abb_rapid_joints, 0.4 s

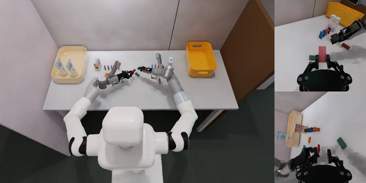R joints 47 27 -38 -70 112 48 -21, 622 -92 120, 53 70 -49, 7 -61 -79, 25. L joints -47 28 57 -67 -59 16 -24, 613 -16 93, 52 -81 -26, -78 -58 24, 19. Camera -193 -46 1184, 50 -1 -87, -3 -100 -1
T_ROB_R: MoveAbsJ [46.8,27.5,-37.7,-69.5,112.4,47.8,-20.8], vmax, fine, tool0;
T_ROB_R: g_MoveTo 25.5;
T_ROB_L: MoveAbsJ [-47.5,28.0,57.4,-67.3,-59.0,16.5,-23.8], vmax, fine, tool0;
T_ROB_L: g_MoveTo 19.3;

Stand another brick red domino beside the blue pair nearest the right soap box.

T_ROB_R: MoveAbsJ [47.8,25.1,-37.3,-63.2,115.0,51.3,-16.8], vmax, fine, tool0;
T_ROB_R: g_MoveTo 25.9;
T_ROB_L: MoveAbsJ [-49.9,25.7,58.7,-60.8,-57.9,13.1,-32.1], vmax, fine, tool0;
T_ROB_L: g_MoveTo 0.0;
